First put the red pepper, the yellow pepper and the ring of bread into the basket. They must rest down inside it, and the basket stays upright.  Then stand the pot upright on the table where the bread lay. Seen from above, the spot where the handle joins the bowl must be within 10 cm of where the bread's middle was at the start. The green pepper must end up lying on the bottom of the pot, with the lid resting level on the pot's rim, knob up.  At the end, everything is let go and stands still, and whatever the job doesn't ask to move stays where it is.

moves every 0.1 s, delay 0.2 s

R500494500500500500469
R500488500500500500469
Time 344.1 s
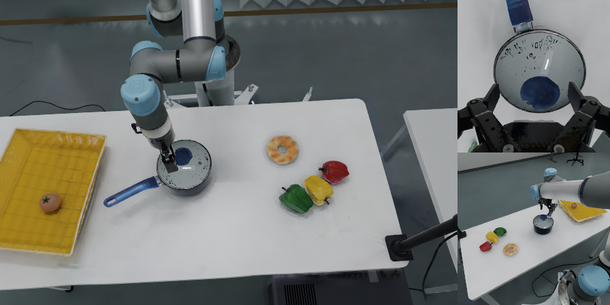C563 R453717354505600498527497404088

R500482500500500500469
R500477499
R500477499500500500483
R500482500
R500488500
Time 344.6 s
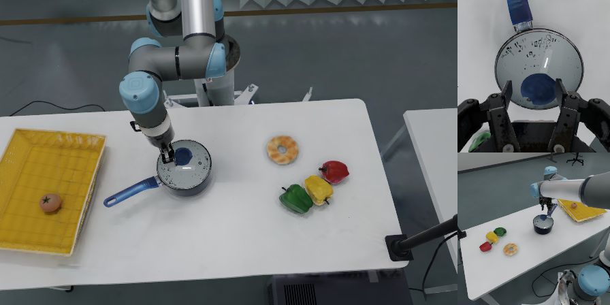C563 R453714354505600499527497404058

R500492500
R500495500
R500497499
R500497499
R500498499
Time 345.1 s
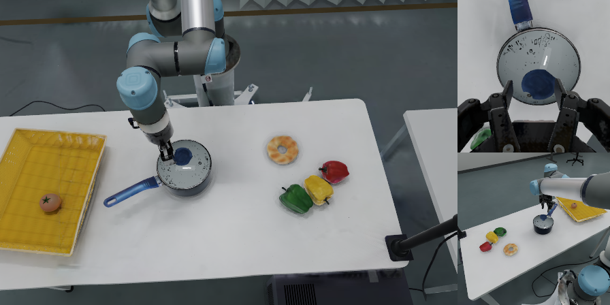C563 R453711354505600499527498404057

R500498499
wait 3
R508501500
R530510500500499500500
R562521502500498501500
R598536508501497501500
R630548519501495502500
R609540518501496502500
R623547532501495502500
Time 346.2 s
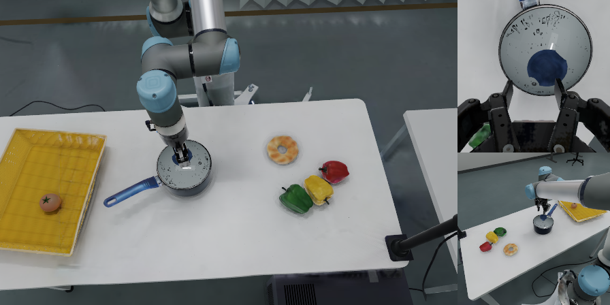C563 R466715354504600499528498404057

R590535527501497501500
R605542541501496502500
R615547555501496502500
R593539548500496502500
R596542559500496502500
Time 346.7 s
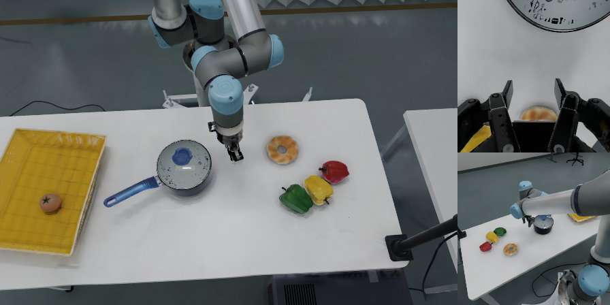C563 R500727362503600500532499405057

R589540564500496502500
R581538564500496502500
R564531555500497502500
R542522539
R524514525
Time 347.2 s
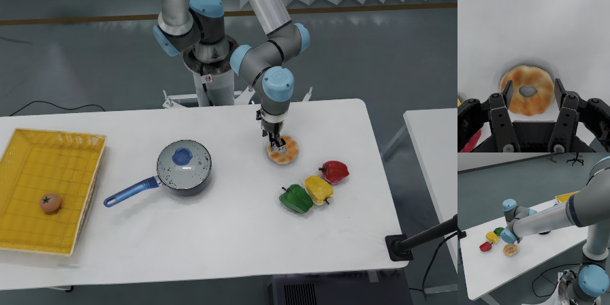C563 R530739379501600500536500407057

R512508514
R505505507
R502503504
R500503502
R500502501
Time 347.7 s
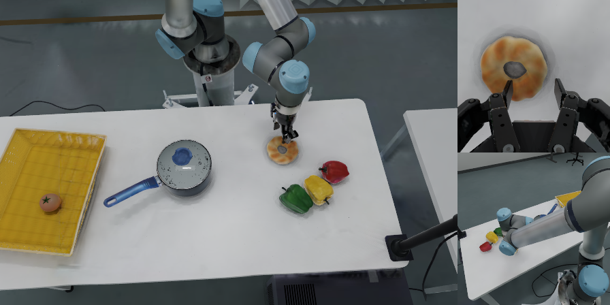C563 R538742386500600500537500407057

R499502501
R499502501
R499502501
R499502501
R499502501
R499502501
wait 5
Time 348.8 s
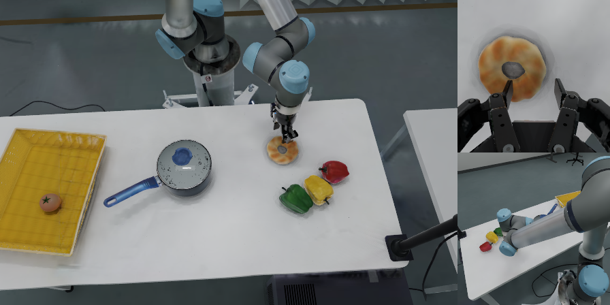C563 R538743387500600500537500407057

hold
R501505500
R500511500
R500515500
R500519500
R500521500
R500522500
R500517500
R500516500
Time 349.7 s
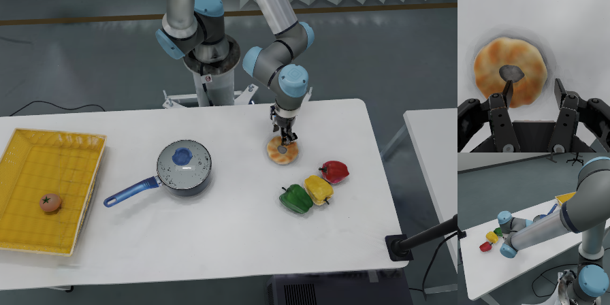C563 R538748387500600500537500407057

R500515500
R500513500
R500511500
R500510500
R500507500500500500460
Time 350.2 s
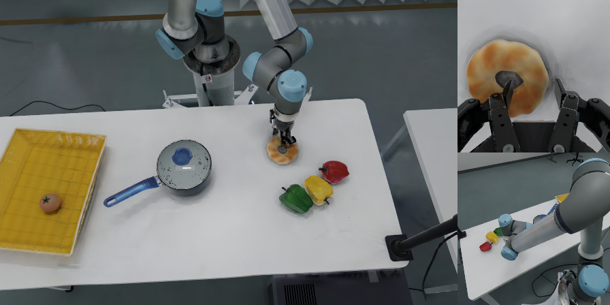C563 R538753387500600500537500407057

R500504500500500500460
R500502500500500500460
hold
R500499500500500500460
R500498500500500500472
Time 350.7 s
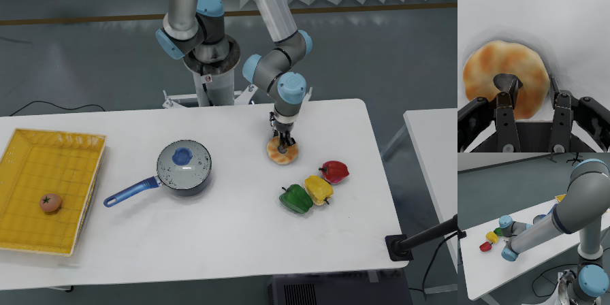C563 R538755387500600500537500407036

R500495500500500500473
R500493500500500500473
R500487500500500500473
R500482499
R501477499
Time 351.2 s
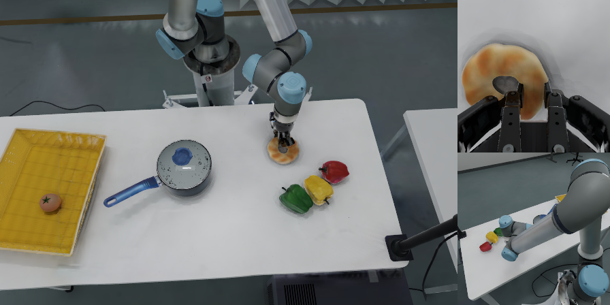C563 R538754387499600500537500407027

R501477499
R501482499
R501487499
R501492499
R501495499
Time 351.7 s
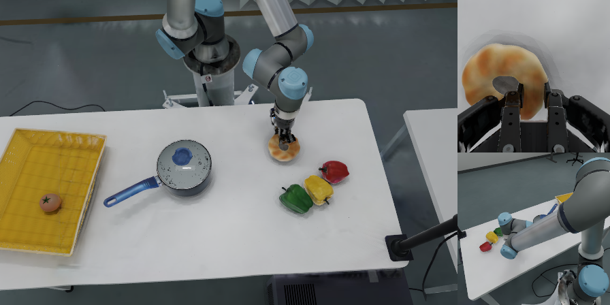C563 R538749387499600500537500407027

R501496499
R501497499
R500497499
R500498500
hold
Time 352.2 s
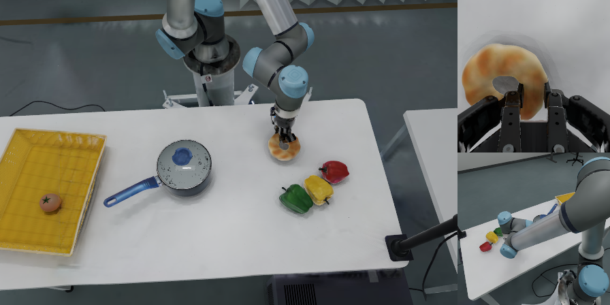C563 R538748387499600500537500407027

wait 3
R499498496
R493496484500502500490
R485491466500504500490
R472486443500507500490
R455480421500509500490
R434474400500512500490
R442479418500510500490
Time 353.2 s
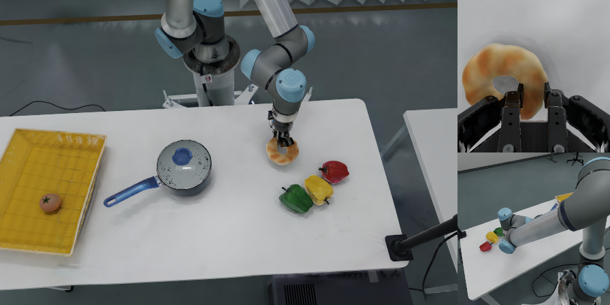C563 R535745380500600500535500406027

R422475408500512500490
R398471400500514500490
R413476419500511500490
R384471411500513500490
R409479436500510500490
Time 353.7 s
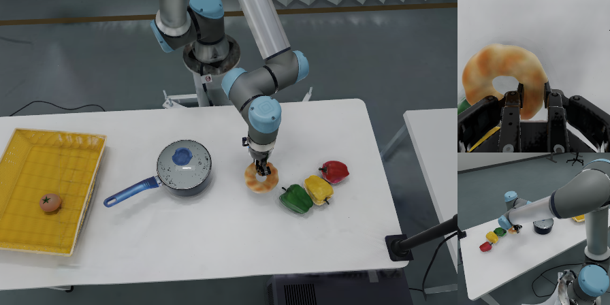C563 R514738352500600500523500403027

R376473430500513500490
R403480449500510500490
R365473444500513500490
R393480460501510500490
R354474460501512500490
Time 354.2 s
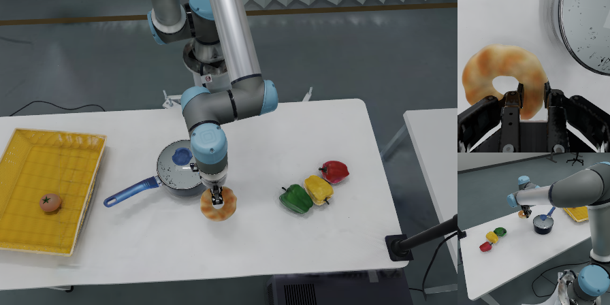C563 R482730331500600500511500401027

R385480472501509500490
R347474477500512500490
R381481486500510500490
R345475495500512500490
R380482500500510500490
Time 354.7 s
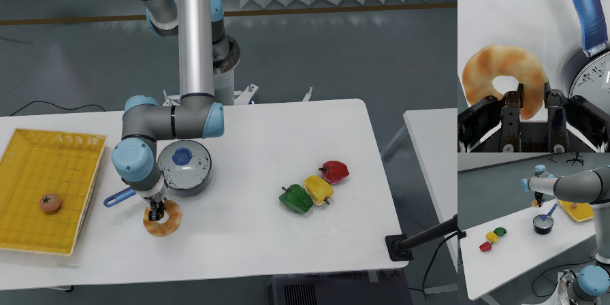C563 R444722320500600500499500400027

R347477512500512500490
R383483513500509500490
R355479527500511500490
R390485524500508500490
R367481539500510500490
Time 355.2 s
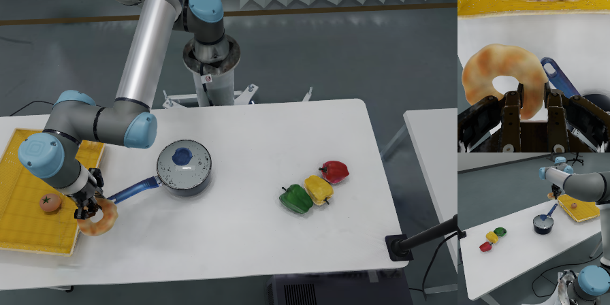C563 R403715320500600500488500401027

R400486532501508500490
R383484545501509500490
R378483556501510500490
R402487547500508500490
R404488552500508500490
